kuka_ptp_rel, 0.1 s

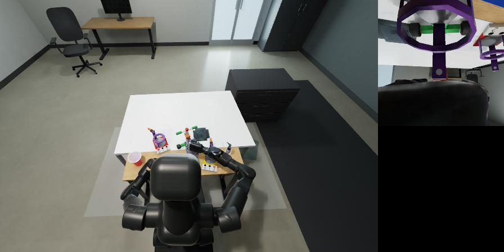R joints -56 -40 59 3 -107 -6 -23, 528 -33 179, 78 32 -54, -38 93 1, 57, tips -55 85 167, -60 158 180, -50 91 113, -69 94 108, -86 95 101. L joints -30 29 -26 -3 21 -6 -47, 372 64 27, -38 -32 -87, 64 -77 1, 13, tips -4 121 150, -4 160 159, 16 107 102, 27 112 103, 43 113 105. Camera -95 -35 1141, 63 1 -78, 2 -100 0

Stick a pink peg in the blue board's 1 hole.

R: GRIP(62.1)
L: PTP_REL {A1 0.03, A2 0.01, A3 0.06, A4 0.20, A5 -0.16, A6 -0.29, A7 0.05}
L: GRIP(4.9)
